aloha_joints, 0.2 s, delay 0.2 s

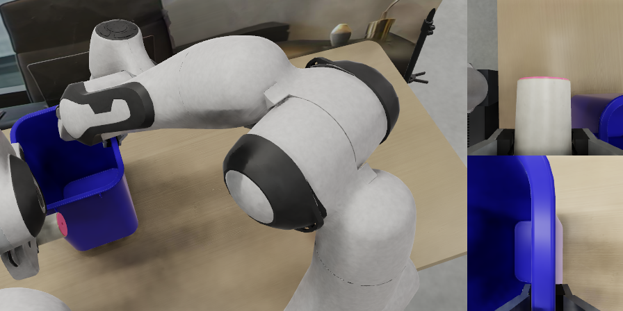R joints 20 6 7 -127 16 137 59, 485 50 240, -1 22 -98, 2 -98 -22, 6. L joints 16 -52 -18 -163 -15 112 -34, 283 210 313, 0 0 -100, 100 -1 0, 42. Camera -190 12 1098, 54 -18 -82, -31 -95 0
[0.280, -0.909, -0.307, -2.847, -0.255, 1.949, -0.597, 0.54, 0.356, 0.102, 0.121, -2.216, 0.275, 2.389, 1.037, 0.08]

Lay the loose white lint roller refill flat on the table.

[0.284, -0.909, -0.311, -2.847, -0.262, 1.948, -0.593, 0.00, 0.367, 0.170, 0.123, -2.171, 0.261, 2.425, 1.076, 0.00]
